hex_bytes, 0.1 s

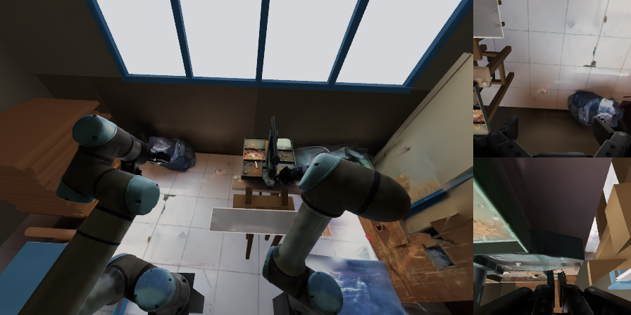R 222 854 616, -82 54 18, -21 1 -98, 7. L -316 526 460, 2 88 47, -100 1 4, 87. Camera 1574, 0 74 68, 100 0 0

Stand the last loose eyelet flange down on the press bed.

8008008008067F3802FFF800800800800800800016
